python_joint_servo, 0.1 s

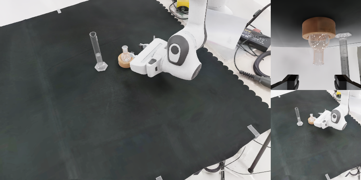R joints 23 35 11 -130 -84 90 31, 460 76 106, 44 -89 -14, 90 44 2, 50. Camera 750 701 748, -23 -54 -80, -89 45 -4
arm.servo_j([0.396, 0.613, 0.201, -2.273, -1.471, 1.565, 0.549])
arm.gripper.move(0.050)

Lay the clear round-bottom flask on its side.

arm.servo_j([0.396, 0.625, 0.201, -2.251, -1.462, 1.563, 0.543])
arm.gripper.move(0.051)
